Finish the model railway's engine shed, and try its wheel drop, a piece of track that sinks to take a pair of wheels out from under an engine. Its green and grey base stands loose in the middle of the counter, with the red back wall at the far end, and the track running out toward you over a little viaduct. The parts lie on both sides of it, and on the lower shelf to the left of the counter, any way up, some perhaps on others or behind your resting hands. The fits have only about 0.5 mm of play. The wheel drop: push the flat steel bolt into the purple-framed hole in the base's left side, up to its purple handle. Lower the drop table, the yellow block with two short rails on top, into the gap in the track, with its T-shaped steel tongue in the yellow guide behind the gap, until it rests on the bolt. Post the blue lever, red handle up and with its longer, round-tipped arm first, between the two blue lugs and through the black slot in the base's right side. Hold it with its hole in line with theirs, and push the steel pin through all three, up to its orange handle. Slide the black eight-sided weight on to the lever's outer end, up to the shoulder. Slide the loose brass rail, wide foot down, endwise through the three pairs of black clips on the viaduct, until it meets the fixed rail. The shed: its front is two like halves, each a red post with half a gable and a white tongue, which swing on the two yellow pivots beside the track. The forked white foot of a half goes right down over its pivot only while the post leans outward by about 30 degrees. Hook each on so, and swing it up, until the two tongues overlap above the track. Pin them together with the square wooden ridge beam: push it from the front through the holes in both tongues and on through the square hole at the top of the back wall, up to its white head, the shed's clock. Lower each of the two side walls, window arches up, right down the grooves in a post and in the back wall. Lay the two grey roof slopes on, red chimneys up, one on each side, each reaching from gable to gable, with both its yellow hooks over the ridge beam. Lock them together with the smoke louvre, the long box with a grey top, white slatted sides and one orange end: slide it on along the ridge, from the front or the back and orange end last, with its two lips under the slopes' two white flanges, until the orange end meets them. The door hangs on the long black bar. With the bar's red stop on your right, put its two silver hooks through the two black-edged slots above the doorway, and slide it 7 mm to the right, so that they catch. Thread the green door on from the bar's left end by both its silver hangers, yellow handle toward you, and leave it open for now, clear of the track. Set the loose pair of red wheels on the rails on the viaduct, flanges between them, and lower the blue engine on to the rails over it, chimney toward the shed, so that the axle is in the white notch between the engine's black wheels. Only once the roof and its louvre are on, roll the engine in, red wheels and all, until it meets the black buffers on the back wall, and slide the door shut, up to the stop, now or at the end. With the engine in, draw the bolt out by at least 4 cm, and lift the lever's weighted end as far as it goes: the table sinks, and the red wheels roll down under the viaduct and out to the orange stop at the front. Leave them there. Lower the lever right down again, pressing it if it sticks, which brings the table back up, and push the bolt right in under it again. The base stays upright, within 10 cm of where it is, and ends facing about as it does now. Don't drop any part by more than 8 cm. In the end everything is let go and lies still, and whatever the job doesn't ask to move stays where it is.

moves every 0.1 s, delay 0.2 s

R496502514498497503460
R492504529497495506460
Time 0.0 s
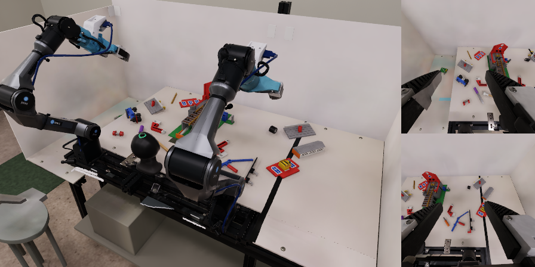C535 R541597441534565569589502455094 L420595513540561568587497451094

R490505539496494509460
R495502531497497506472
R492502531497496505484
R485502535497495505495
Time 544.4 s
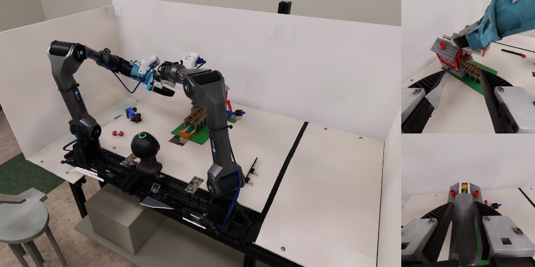C535 R503628525547550573584498446043 L472633522589545502502500400069

R505499508
R510499515
R513499520
R514499521
R513499521
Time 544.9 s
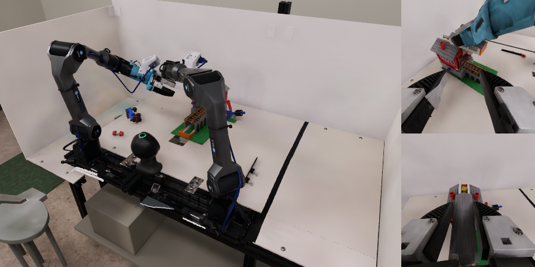C535 R505628528548550572584498446043 L472633522589545502502500400069

R513499521
R512499520
R510499518
R508499514
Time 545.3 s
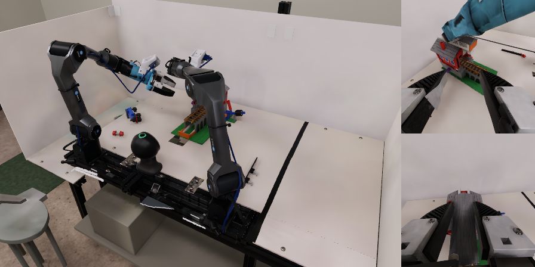C535 R510628535548550572584498446043 L472633522589545502502500400069

R507499512
R506499510
R505500508
R504500507
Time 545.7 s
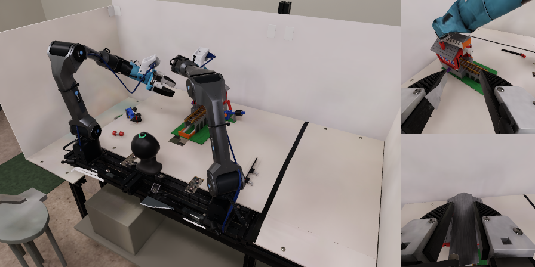C535 R513628540548550572584498446043 L472633522589545502502500400069

R503500506
R504500506
R504500506
R503500504
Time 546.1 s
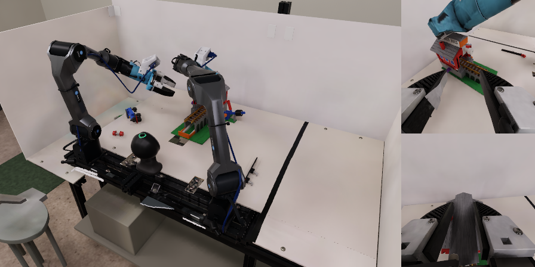C535 R515628542548550572584498446043 L472633522589545502502500400069

R501500502
hold
hold
hold
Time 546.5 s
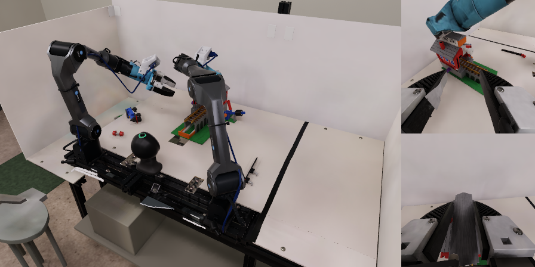C535 R515628543547550572584498446043 L472633522589545502502500400069

R500500501501500500514
R500500501501500500513
R500500500501500501511
hold
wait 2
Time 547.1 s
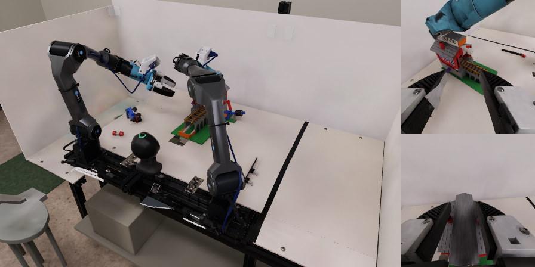C535 R515628544547550573584499446054 L472633522589545502502500400069

hold
R493493490
R486486481
R486475469499500500515 L509487491503497506460
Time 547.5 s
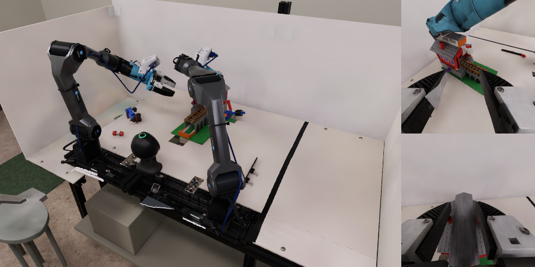C535 R516628543547550572584499446055 L472633522589545502502500400069

R485467462498499501515 L518474481507494512460
R499475459494497503508 L517470484507489511467
R512488459491495504500 L510473495507486507485
R520499460489493504500 L504479503507484505494
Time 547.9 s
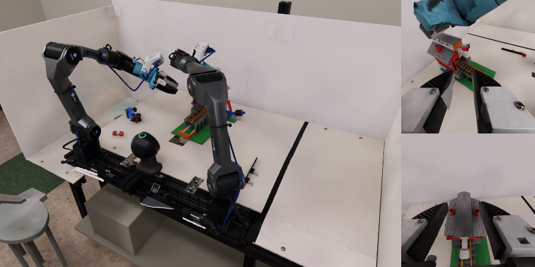C535 R512619535546550573585500447069 L476629517586551505503505400032

R516503472491495503500 L502485506505488503500
R518505477491495501500 L500486511505487500500
R523506477490495500500 L499487513506486498500
R527508474488494500500 L499486514506484497500
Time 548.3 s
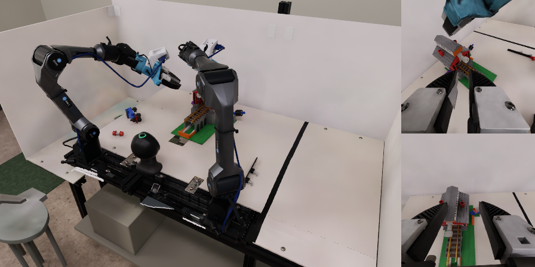C535 R518616523541558570587499451069 L478624514581556517514510401022

R521506480491496500500 L499490512505488498500
R509504489495497500500 L499492518505486496500
R500503496498498500500 L499493523507482494500
R496503499 L504501531509481489500
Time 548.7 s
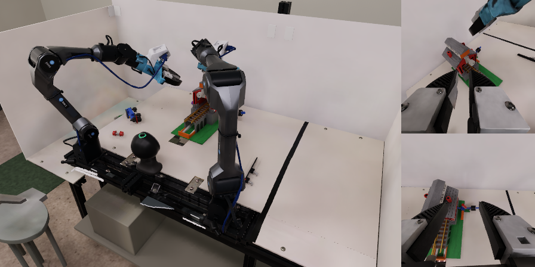C535 R527618515538566565589493455069 L479621516578554531528514405022

R496502500 L510507537510483485500
R496500500 L510508534510487489500
R496500500 L509506526506493491500
R496500500 L509504513503501493500
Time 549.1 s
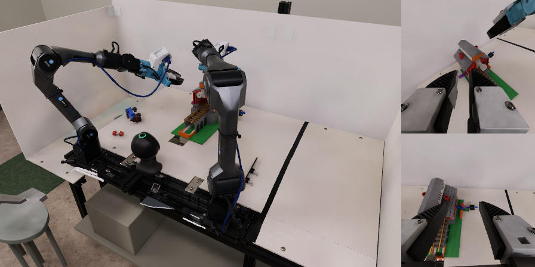C535 R528618515538566564589493455069 L480623524575544550547518413022

R497500500 L510504504500506494500
R498500500 L516514506498510493500
L520520507497511492500
L523521509494515490500
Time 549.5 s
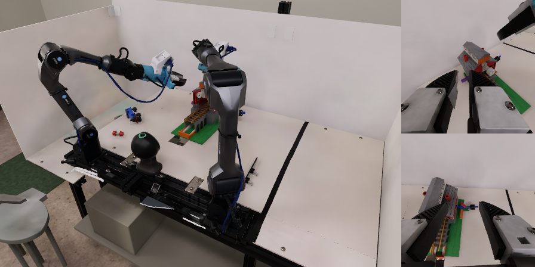C535 R527618515537567564589493456069 L482625529576538553551518416022

L522516511492517489500
L518503517492518489500
L514491519495517490500
L510485518497515491500
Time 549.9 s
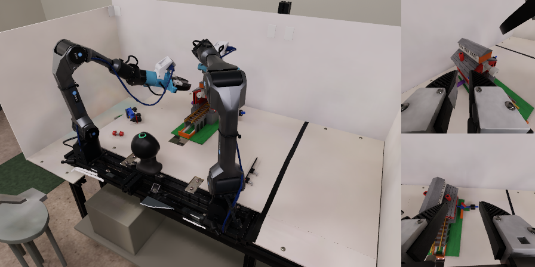C535 R527618515537567565589493456069 L487633533584534542541509409022

L507488511498511494500
L509494506498507496500
L511498504499505497500
L512499504499504498500
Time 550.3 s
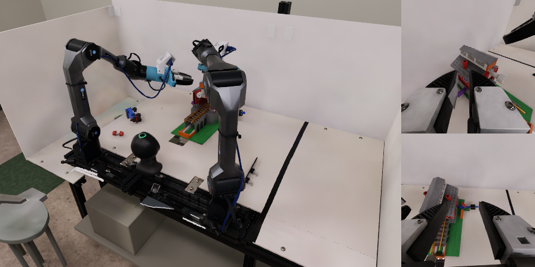C535 R527618515537567565590493456069 L490631540592528528528502404022

L512499503500503498500
L512498502500503498500
L512499501500503499500
L512498502500503498500
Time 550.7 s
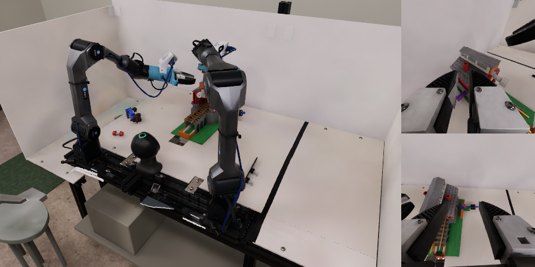C535 R527618515537567565590493456069 L493631542593527525526500403022

L510498502
L507499500
L505498499
L504497499
